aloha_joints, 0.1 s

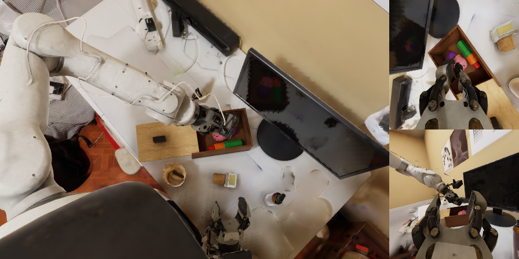R joints -75 -49 23 -90 -59 -7 -65, 296 -33 216, 50 66 55, 85 -51 -16, 70. L joints 15 -31 12 -109 41 1 -24, 429 160 115, 48 -44 -76, -85 -44 -28, 0. Camera 200 -2 1041, 17 22 -96, 79 -61 0
[0.254, -0.533, 0.213, -1.902, 0.718, 0.018, -0.428, 0.00, -1.302, -0.855, 0.393, -1.574, -1.028, -0.121, -1.136, 0.58]

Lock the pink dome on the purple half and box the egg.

[0.205, -0.554, 0.242, -1.893, 0.808, -0.080, -0.481, 0.00, -1.302, -0.855, 0.393, -1.574, -1.028, -0.121, -1.136, 0.59]
